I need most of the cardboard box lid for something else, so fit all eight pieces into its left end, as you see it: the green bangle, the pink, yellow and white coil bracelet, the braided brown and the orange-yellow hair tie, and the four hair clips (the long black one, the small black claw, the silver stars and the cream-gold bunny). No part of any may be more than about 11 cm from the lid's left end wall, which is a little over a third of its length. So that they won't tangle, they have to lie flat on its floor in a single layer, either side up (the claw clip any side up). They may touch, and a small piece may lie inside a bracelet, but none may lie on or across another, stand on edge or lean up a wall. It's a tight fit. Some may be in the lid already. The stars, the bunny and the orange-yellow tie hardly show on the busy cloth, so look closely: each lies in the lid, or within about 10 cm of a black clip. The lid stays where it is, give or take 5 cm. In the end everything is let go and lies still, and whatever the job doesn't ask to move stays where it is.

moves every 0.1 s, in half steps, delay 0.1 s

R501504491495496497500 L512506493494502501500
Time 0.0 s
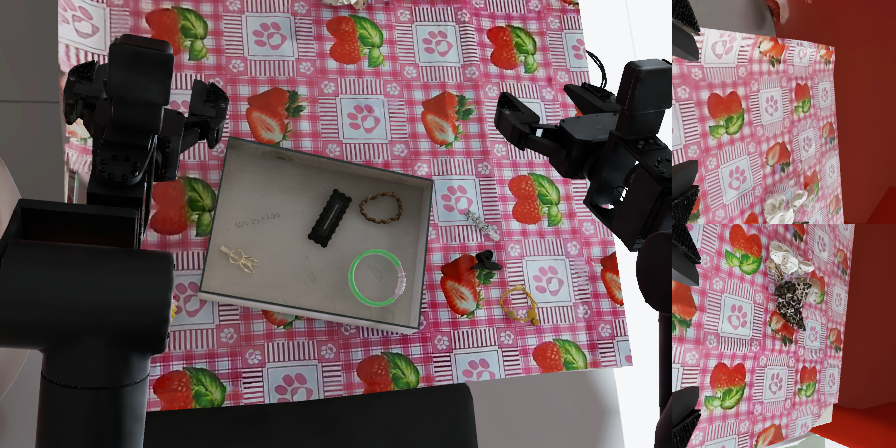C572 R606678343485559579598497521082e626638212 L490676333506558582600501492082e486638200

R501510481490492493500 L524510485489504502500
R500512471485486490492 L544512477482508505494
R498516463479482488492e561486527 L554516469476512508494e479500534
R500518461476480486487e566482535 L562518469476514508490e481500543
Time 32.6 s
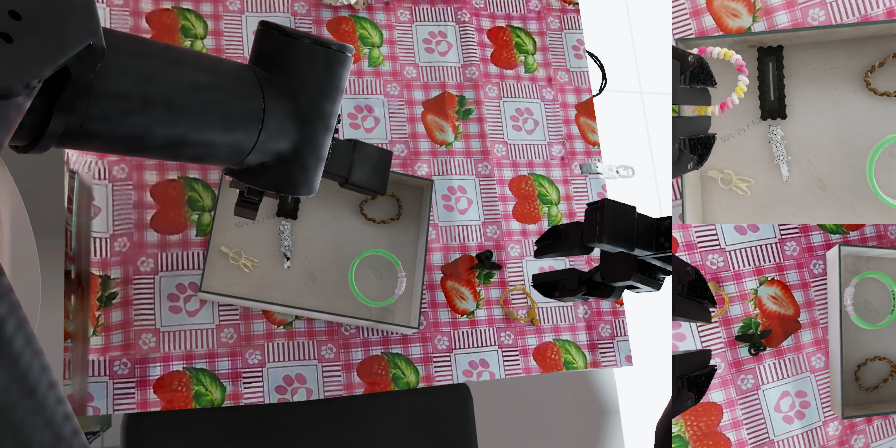C572 R617699286469595505516500599023e682577245 L520703306500600500479500402009e469581277

L502500508500508500492
hold
hold
hold
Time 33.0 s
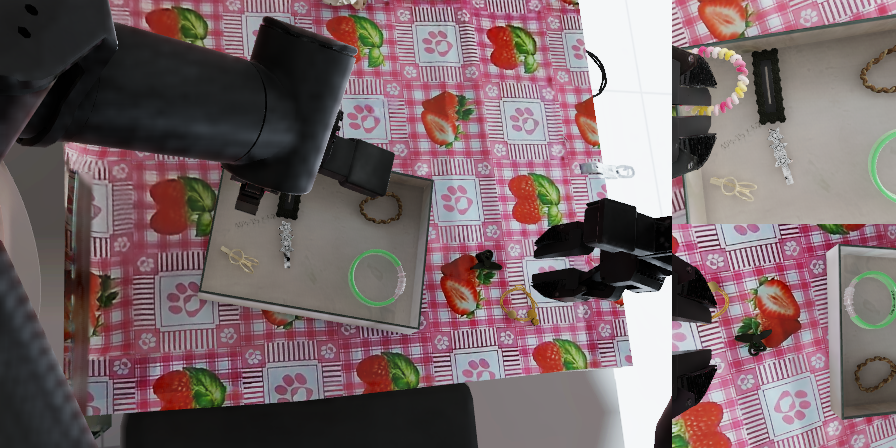C572 R617699286469595505516500599023e682577245 L521703307501600500474500403009e470581278

hold
L501508498
L501516498
L496526499
L491530503
L489526505
L493518503
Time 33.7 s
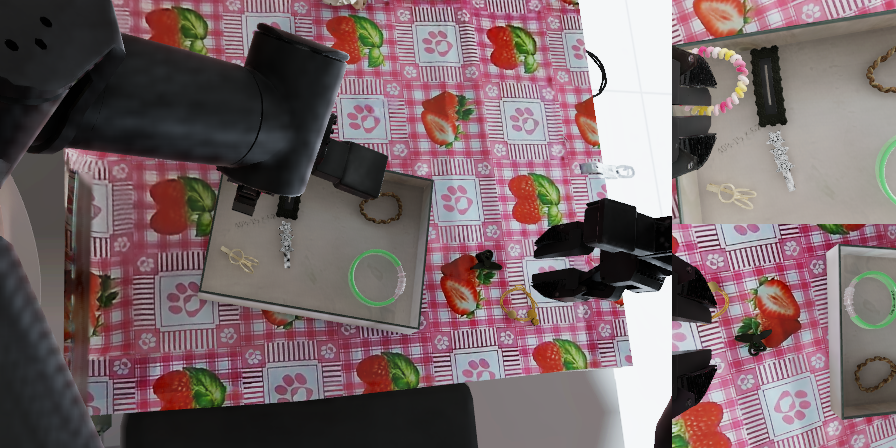C572 R617699286469595505516500599023e682577245 L520708308501600500474500403009e471583278

L498516499
L499516497
L499518497
L499516497
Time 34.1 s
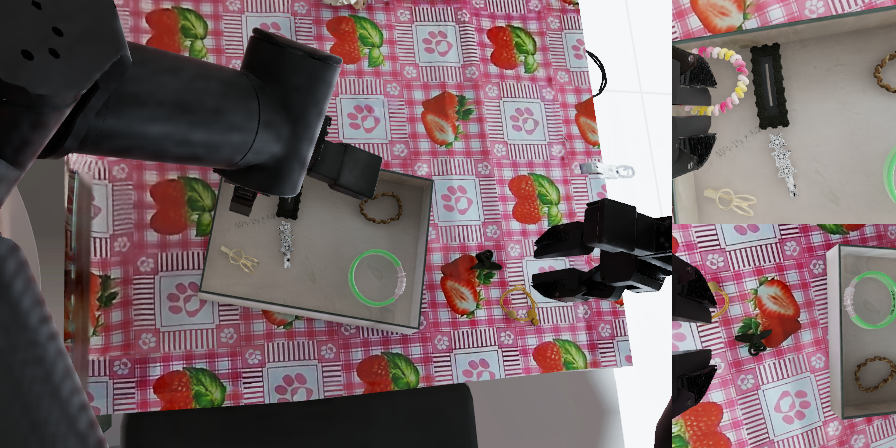C572 R617699286469595505516500599023e682577245 L519710308501600500474500403009e472585277

L499514497
L499514497
L498510499500498500514
L499506497500498500508
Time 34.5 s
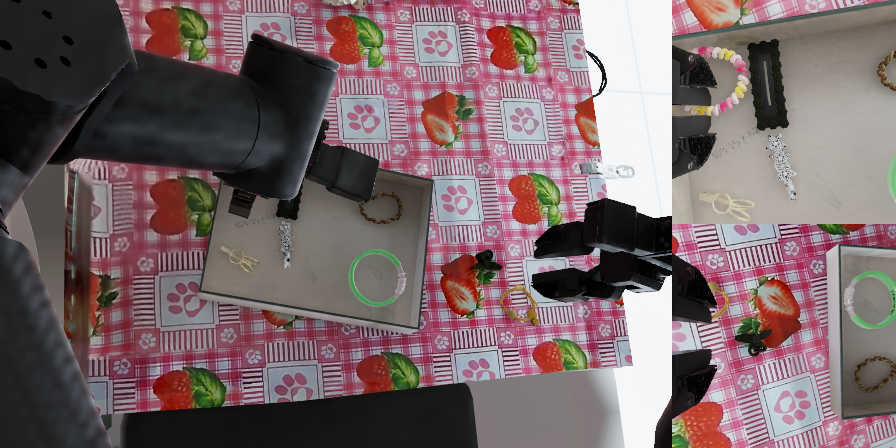C572 R617699286469595505516500599023e682577245 L519712308501600500474500403009e473586277

L501502498499500502507
L500502500
hold
hold
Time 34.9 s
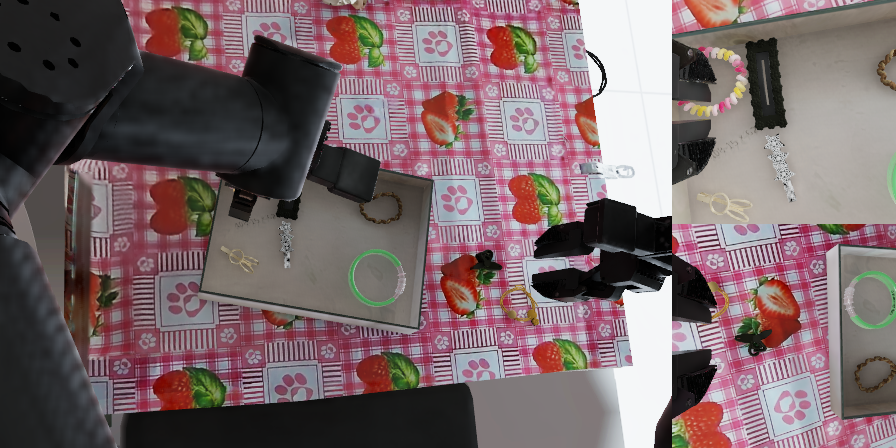C572 R617699286469595505516500599023e682577245 L520712308500600500474500403016e473587277

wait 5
L501490498
L501480498
L500442500
L497410501
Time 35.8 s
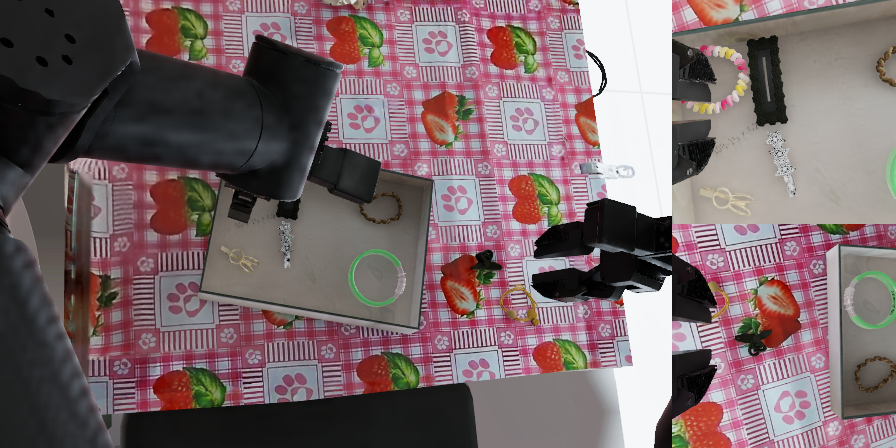C572 R617699286469595505516500599023e682577245 L519709307499600499474498403016e471584277

L494426484504510498506
L486460459503520499506
L479490442499522502510
L482498454500518500507e473492487
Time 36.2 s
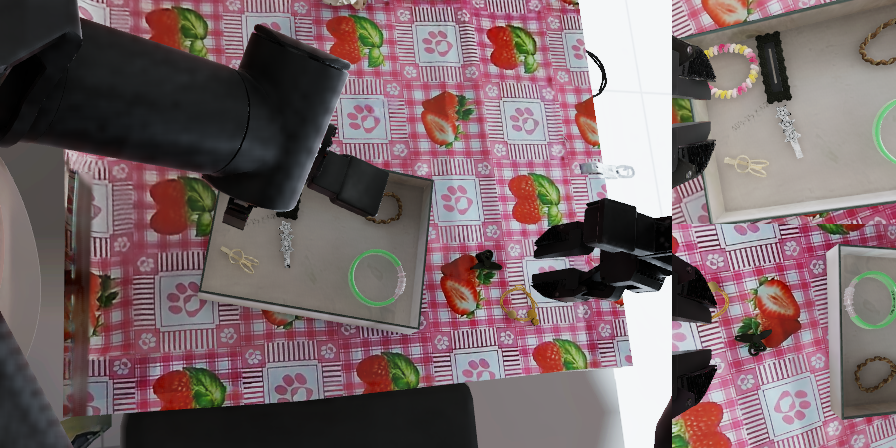C572 R617699286469595505516500599023e682577245 L517699300500600500464499407022e465576276

L485500466500514500505e477498487
L491500477500508500500
L495502479500508500506
L496500485500508500506
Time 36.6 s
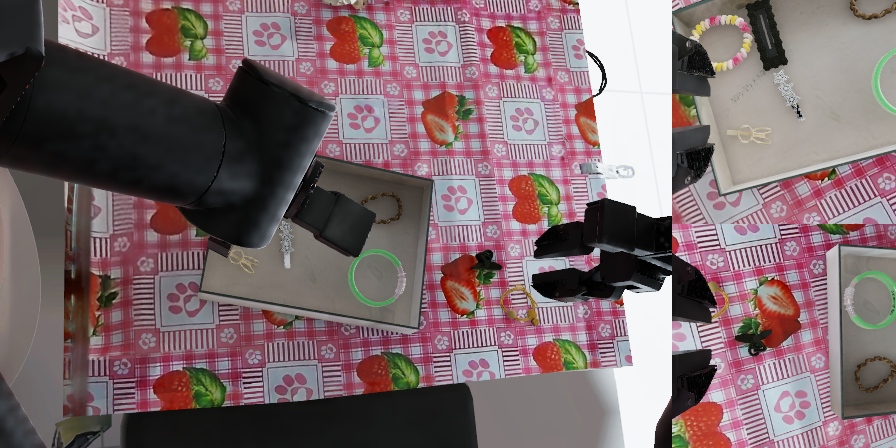C572 R617699286469595505516500599023e682577245 L515699295500600500457500410027e462575275

L493500481500506500505
L495498487500506500500
L495498487500506500500
L493498488500506500500
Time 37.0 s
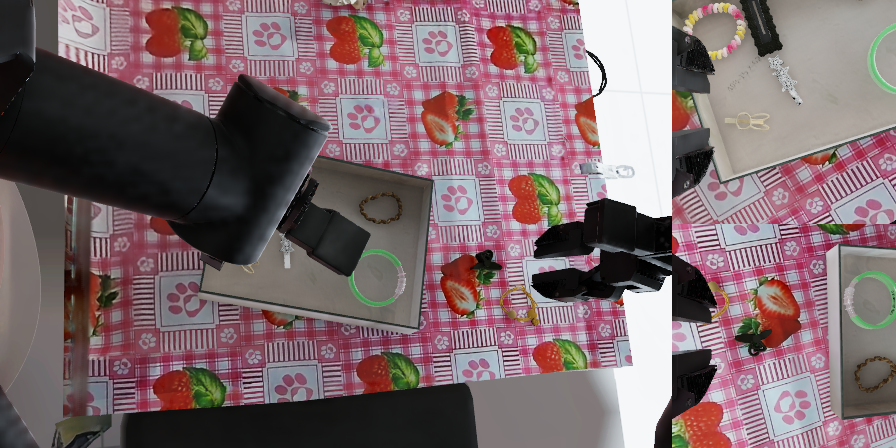C572 R617699286469595505516500599023e682577245 L514700291500600500453499412032e461575274

L495500487500506500500
L496500492
hold
hold
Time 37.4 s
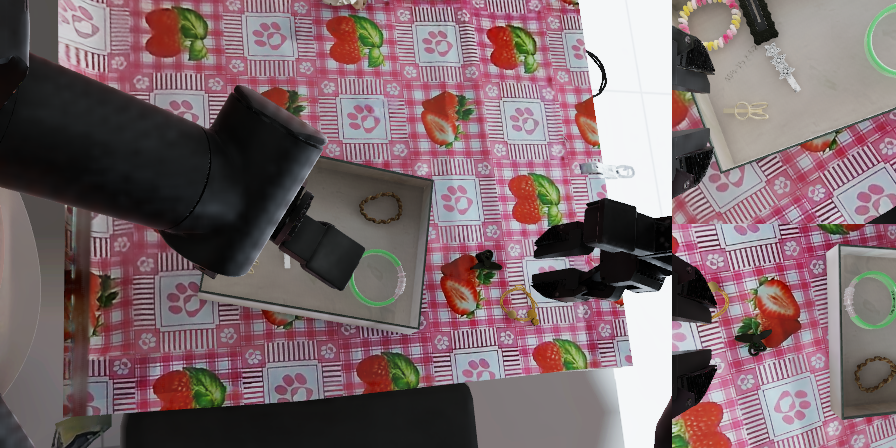C572 R617699286469595505516500599023e682577245 L513700289500600499451499413032e460574274

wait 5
L511508495
L519516489
L524530485
L519536486
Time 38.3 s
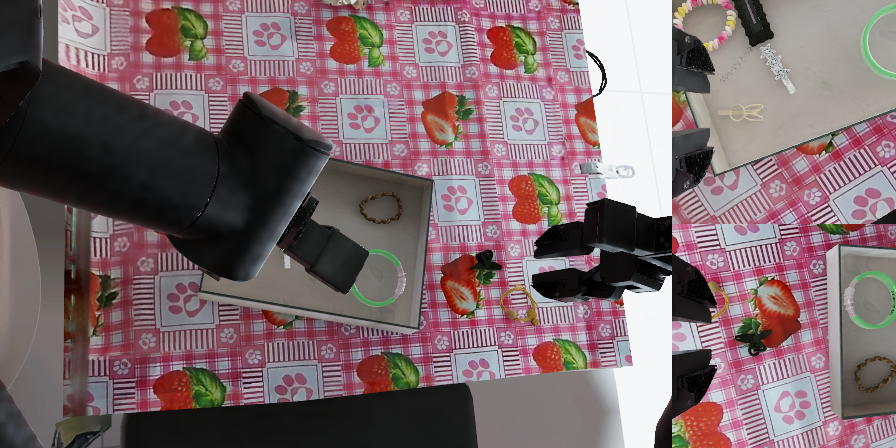C572 R617699286469595505516500599023e682577245 L515702289500600500451500413032e462576275

L514536490500500500500
L511528491
L508522496
L504520498
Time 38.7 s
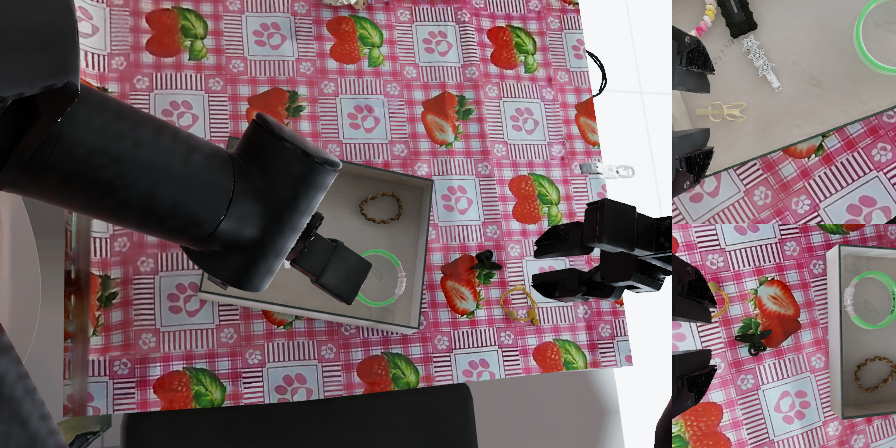C572 R617699286469595505516500599023e682577245 L517708287500600500451500413032e465581275

L503518499
L502518497
L502518497
L501518496
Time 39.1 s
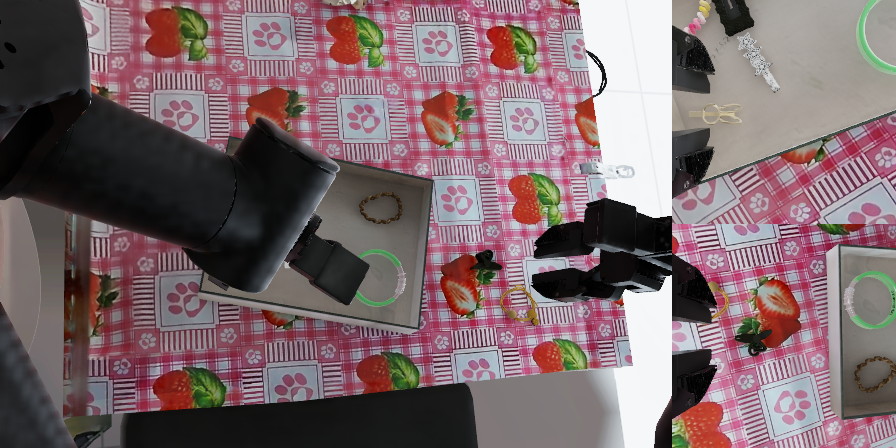C572 R617699286469595505516500599023e682577245 L517711287500600500451500413032e466583275

L502514497
L502508497500500500479
L502502497500500500479
L502502497500500500482
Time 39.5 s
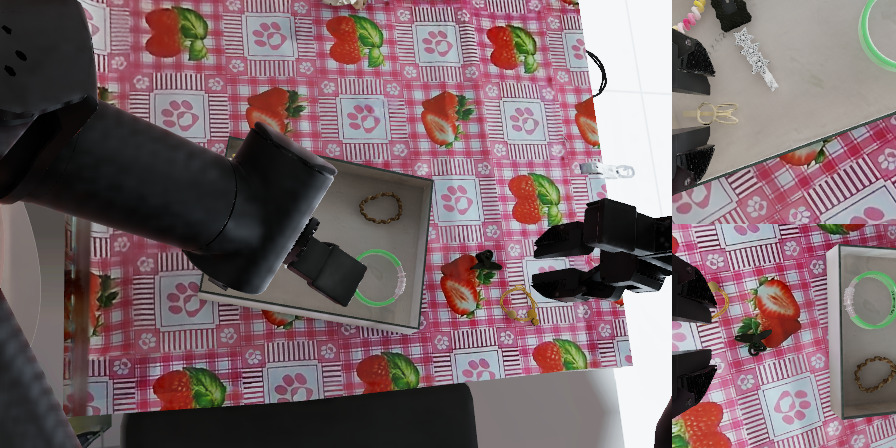C572 R617699286469595505516500599023e682577245 L517713287500600501451500413024e466585275

L502502497500500500491
L502502497500500500491
L502502497498500499491
hold
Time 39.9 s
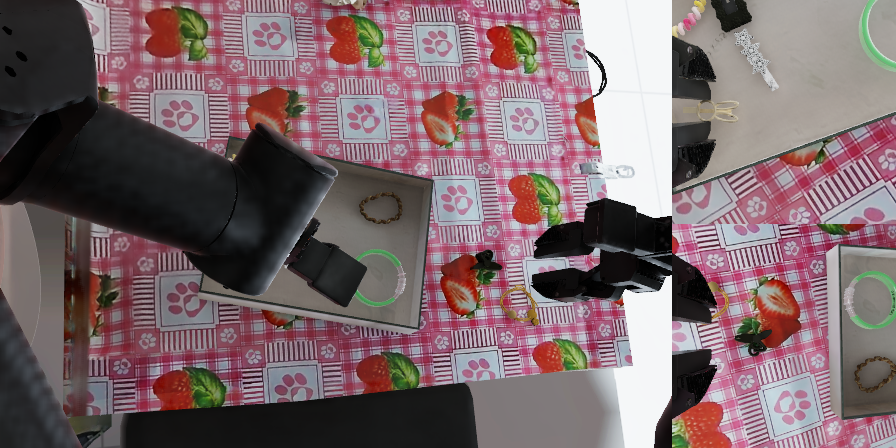C572 R617699286469595505516500599023e682577245 L517713287500600501451500413020e466585275

hold
hold
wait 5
L501486498
L503472499
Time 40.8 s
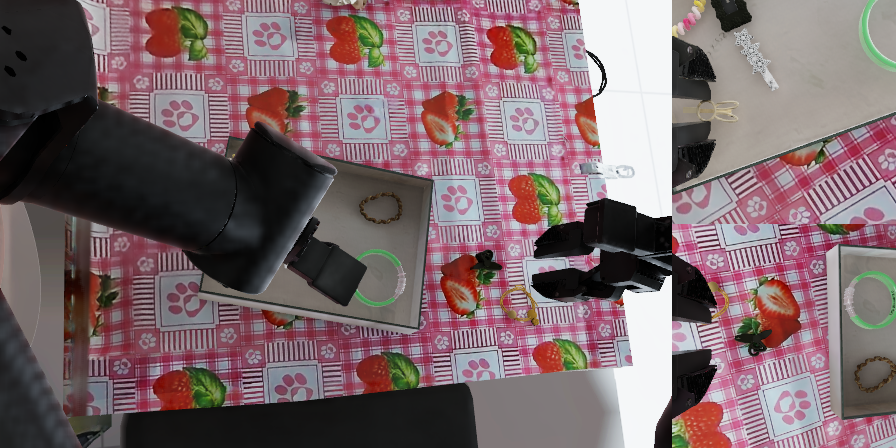C572 R617699286469595505516500599023e682577245 L518712287500600500451500413020e466584275

L502464523500504500490
L501466544502508501490
L500480546504508501490
L500496532503506499490
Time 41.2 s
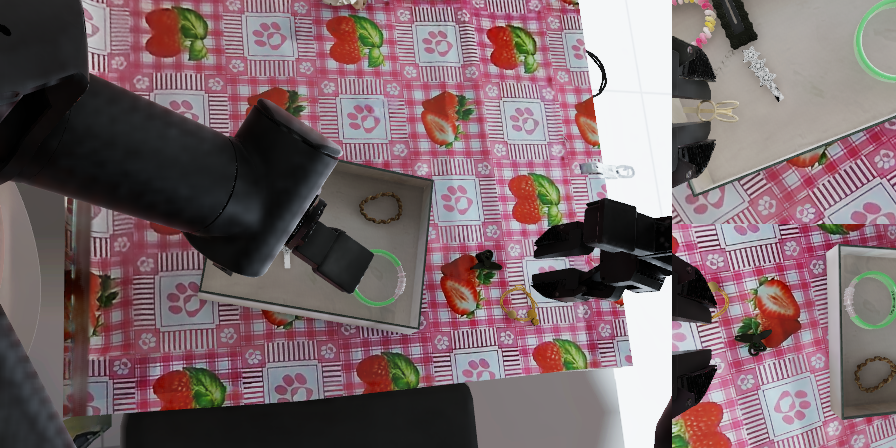C572 R617699286469595505516500599023e682577245 L518707291500600500448500415020e466580276

L500504517
L499502519499504502490
L500502517
L499502519502504501490
